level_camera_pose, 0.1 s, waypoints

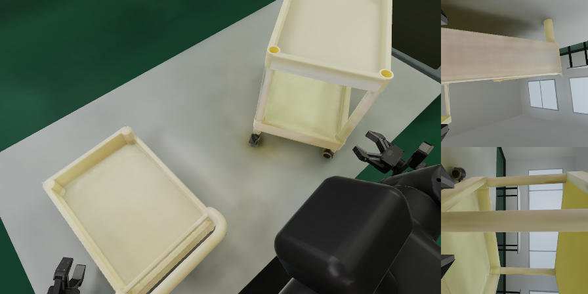R 476 808 498, -70 2 71, 71 0 70, 74. L -408 849 133, 9 4 99, 10 -99 3, 100. Camera 980, 0 86 51, 100 0 0
R619702374430502571571500570074 L398712283509504599510401503100

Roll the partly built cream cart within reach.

R619702374429502571571500571075 L395716284500501600504400501100
